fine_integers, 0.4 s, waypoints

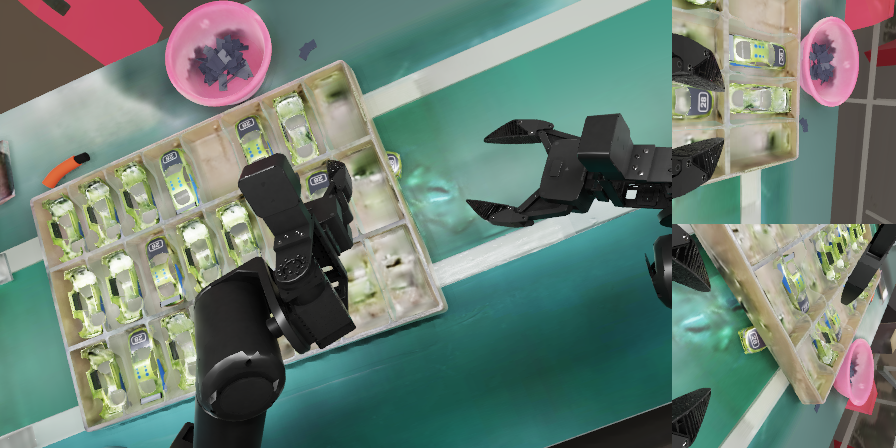R 382 -265 114, 46 63 -62, 81 -59 0, 92. L 452 -38 160, 71 -9 -70, -2 -99 11, 47. Camera 286 -90 727, 14 8 -99, -32 -94 -12
38242,-26489,11377,-22524,-11397,-10832,9240,45223,-3848,15968,27955,356,11658,4665

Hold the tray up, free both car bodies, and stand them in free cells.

38325,-24489,8466,-21382,-12966,-9980,9240,44136,-13603,12555,28189,90,11534,4060
